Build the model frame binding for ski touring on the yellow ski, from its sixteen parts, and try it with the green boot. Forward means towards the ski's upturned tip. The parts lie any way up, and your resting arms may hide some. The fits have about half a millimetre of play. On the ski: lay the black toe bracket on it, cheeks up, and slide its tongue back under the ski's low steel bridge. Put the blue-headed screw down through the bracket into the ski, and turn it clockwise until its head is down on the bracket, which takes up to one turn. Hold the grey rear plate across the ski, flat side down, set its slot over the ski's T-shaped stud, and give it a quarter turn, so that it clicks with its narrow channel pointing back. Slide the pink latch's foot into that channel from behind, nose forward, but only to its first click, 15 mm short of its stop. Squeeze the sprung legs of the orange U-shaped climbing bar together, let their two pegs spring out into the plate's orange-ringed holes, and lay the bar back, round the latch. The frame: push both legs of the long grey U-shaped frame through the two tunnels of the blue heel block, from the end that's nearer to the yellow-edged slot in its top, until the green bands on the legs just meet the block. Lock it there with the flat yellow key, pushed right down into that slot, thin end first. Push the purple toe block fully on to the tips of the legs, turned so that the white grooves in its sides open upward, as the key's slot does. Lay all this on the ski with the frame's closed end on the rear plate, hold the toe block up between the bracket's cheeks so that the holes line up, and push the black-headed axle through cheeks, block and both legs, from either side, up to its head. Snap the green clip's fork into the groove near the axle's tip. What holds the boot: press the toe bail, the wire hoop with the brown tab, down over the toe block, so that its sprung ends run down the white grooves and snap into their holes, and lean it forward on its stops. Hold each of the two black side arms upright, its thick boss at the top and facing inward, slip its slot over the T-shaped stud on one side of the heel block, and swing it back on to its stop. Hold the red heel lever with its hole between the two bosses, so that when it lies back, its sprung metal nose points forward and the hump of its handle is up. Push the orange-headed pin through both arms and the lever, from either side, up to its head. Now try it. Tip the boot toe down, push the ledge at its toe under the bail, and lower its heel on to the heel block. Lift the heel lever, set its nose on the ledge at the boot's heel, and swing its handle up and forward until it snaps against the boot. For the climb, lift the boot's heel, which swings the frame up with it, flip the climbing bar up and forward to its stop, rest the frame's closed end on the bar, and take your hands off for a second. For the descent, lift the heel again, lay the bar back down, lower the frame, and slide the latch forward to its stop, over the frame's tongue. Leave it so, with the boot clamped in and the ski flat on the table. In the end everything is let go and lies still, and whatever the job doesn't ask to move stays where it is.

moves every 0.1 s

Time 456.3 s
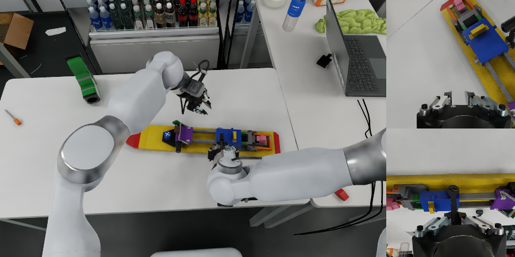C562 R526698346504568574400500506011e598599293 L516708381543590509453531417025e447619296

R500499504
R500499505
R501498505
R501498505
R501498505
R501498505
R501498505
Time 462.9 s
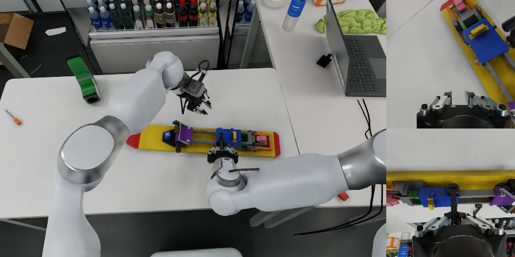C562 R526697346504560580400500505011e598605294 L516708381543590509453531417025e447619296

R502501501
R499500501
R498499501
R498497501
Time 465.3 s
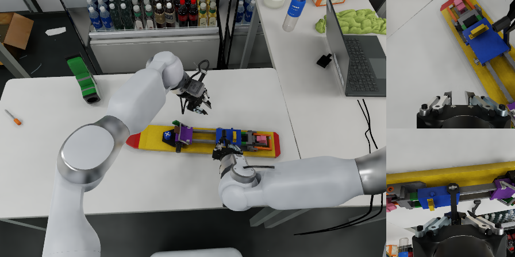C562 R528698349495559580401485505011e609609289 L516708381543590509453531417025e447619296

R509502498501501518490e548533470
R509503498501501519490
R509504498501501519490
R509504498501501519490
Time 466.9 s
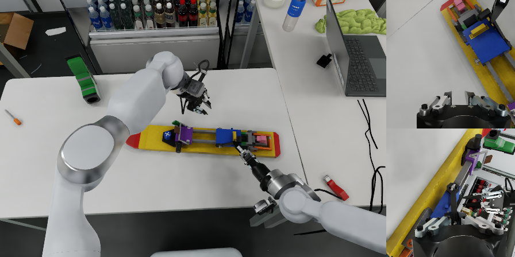C562 R538705348452528583455411504011e642639249 L516708381543590509453531417025e447619296

R502504500500500506490e500511491
R501502500e500507494
hold
hold
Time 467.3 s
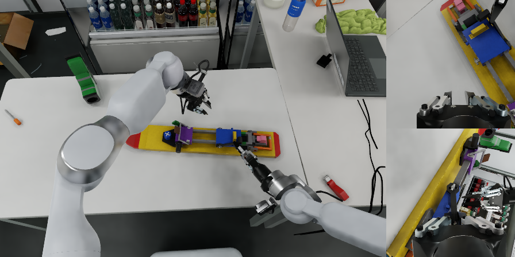C562 R538706348451527583458409504011e642641247 L516708381543590509453531417025e447619296

hold
R499500499500500500514 L500500500500500500495
R499500500500500500508 L500500500500500500495
R500500500500500500505
hold
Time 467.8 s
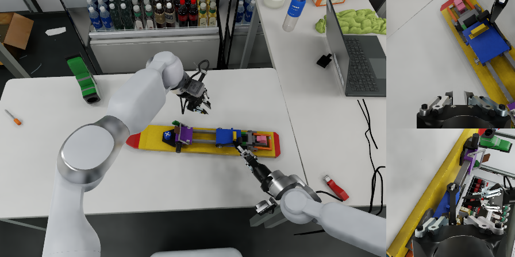C562 R538706348451527583458409504019e643641247 L516708381543590509453531417021e447619296

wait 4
R503498493
R507496487
R509495481
R510494480
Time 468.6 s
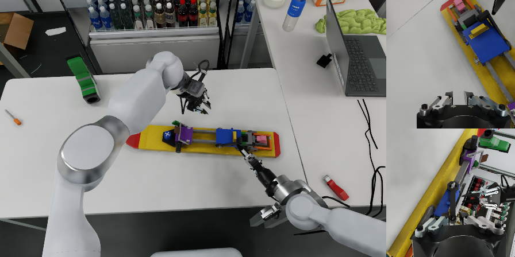C562 R542704343451527583458409504019e645638243 L516708381543590509453531417021e447619296

R507488482501498499500 L498500501502503502500
R505482484502498498500 L496499503504506504500
R498483487506495494500e506494485 L495497506508510506500
R493487489510492491500e503499490 L493496507510512508500
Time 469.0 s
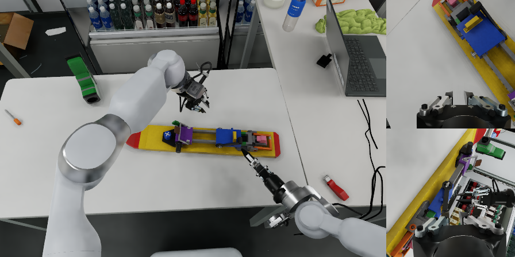C562 R543698337448524582451413495019e648634237 L514707383538592512442534425021e448618296

R492492490510492490500 L493497505509513508500e499495500
R492493490511492489500 L495498505509513508500e499497500
R490492490511491489500 L497497505509513507500
R491492491511492489500 L495497504510513508500
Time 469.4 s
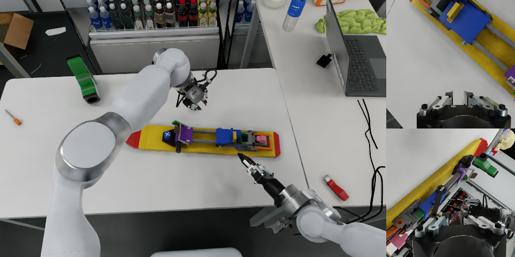C562 R540695333442520579440424474019e649633236 L511706385529594519425534443021e448615296

R491491491511492489500 L493497505510513509500
R490491491511491489500 L493498504509514509500
R491491491511491489500 L493498505510513509500e494495499
R491492491511492489500e501501494 L494498504510513508500e491496499
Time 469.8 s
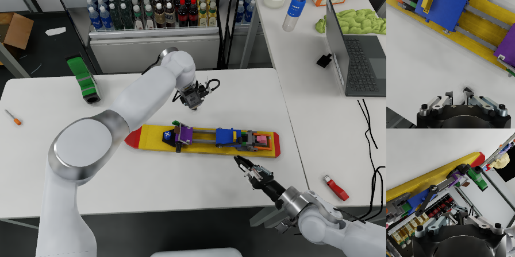C562 R536692329435516574433441454019e650632235 L507706388520594528412530464021e446611296

R491492491511492489500e501502493 L498498503509513507500
R490492491511492489500 L495497504509514508500
R491492491511491489500 L494498504509514509500
R490492491511491489500 L492499505509513509500
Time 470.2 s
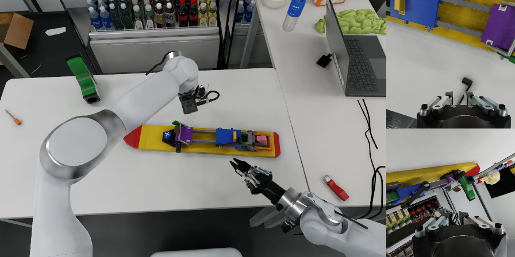C562 R532689325429516569432459439019e650631233 L505704391516592536404523483021e445608295

R491492492512492489500 L493499505509513508500e489499499
R490491491512492489500 L492499505510513508500e487501498
R491492490511491489500 L496501503509513507500
R490491491511491489500 L497502502509513508500
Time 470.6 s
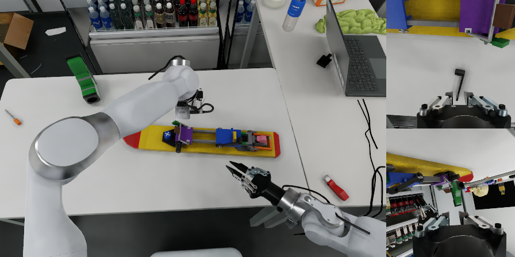C562 R528686321422517561437485424019e651630233 L502704394512587548401510507021e441607295

R490491491511492489500 L496503505509513509500
R490491491512492489500 L496506506509513509500
R490491491512491489500 L500515510505507505500e503517502
R490491492511491489500 L504524512501502501500e510528504
